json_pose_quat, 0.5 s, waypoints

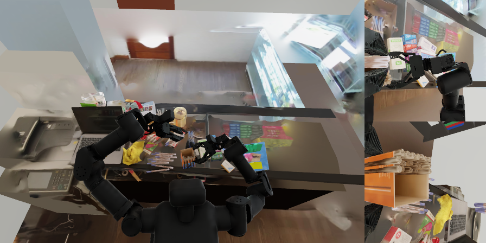R 386 -56 85, -18 83 -52, 98 20 -2, 72. L 414 6 307, 7 -72 -69, -100 -5 -5, 21. Camera -115 34 1206, 57 -3 -82, -3 -100 2
{"right": {"position": [0.386, -0.056, 0.085], "rotation": [0.385, -0.557, -0.671, -0.302], "gripper": 0.072}, "left": {"position": [0.414, 0.006, 0.307], "rotation": [0.253, 0.658, -0.643, 0.299], "gripper": 0.021}}

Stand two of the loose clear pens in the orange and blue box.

{"right": {"gripper": 0.064}, "left": {"position": [0.400, -0.035, 0.307], "rotation": [0.405, 0.600, -0.486, 0.490], "gripper": 0.014}}
